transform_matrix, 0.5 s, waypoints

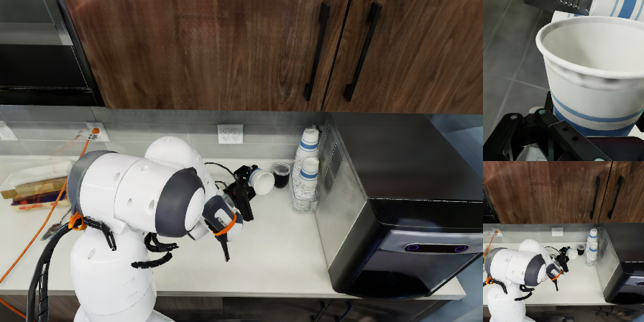R 556 -289 278, 73 -68 2, -18 -23 -96, 73. Camera -150 -208 1004, 73 -2 -68, -1 -100 2
matrix: -0.656 -0.179 0.733 0.556 -0.698 -0.227 -0.680 -0.289 0.288 -0.957 0.024 0.278; gripper: 0.073

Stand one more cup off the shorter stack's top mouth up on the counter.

matrix: -0.457 -0.519 0.722 0.543 -0.589 -0.432 -0.683 -0.275 0.667 -0.738 -0.108 0.214
